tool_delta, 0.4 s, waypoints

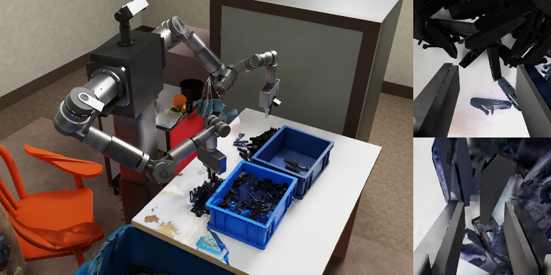R 22 1301 1580, 0 100 0, 61 0 -79, 19. L 297 1149 1881, 1 100 0, -46 0 -89, 28. Camera 1332, 0 56 83, 100 0 0

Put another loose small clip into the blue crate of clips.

R501502507500500500498 L500500500500500500501
